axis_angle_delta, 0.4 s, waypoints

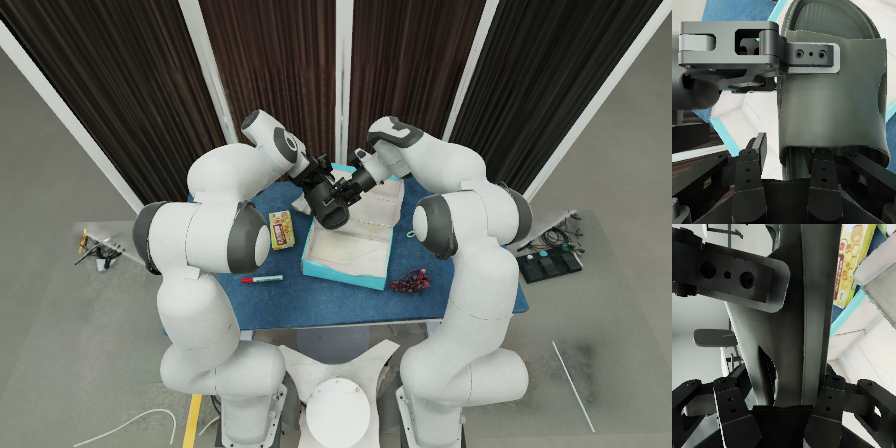R 515 43 217, -45 78 -45, 22 -39 -90, 51. L 587 61 242, 5 -57 -82, -43 73 -53, 34. Camera -149 8 1164, 53 2 -85, 2 -100 0

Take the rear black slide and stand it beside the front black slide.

right position: -0.1 0.0 0.0; rotation: 0.83 -0.52 -0.19 0.2; gripper: 1.3
left position: 0.3 -0.2 -0.1; rotation: 0.11 -0.14 -0.98 0.1; gripper: 3.4
